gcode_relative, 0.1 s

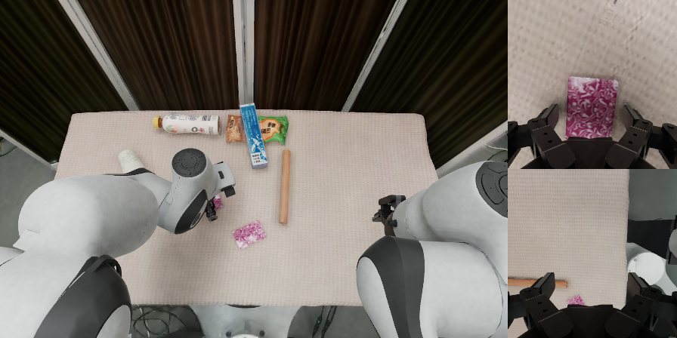R 331 -242 308, 2 0 -100, -100 -1 -2, 85. L 480 151 15, 5 2 -100, -90 -43 -6, 76. Camera 214 4 914, 39 1 -92, 6 -100 1

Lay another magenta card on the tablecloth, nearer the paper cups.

T2 G91 G1 X0.0 Y0.0 Z0.0 A-0.2 B0.2 C0.1 S76.4
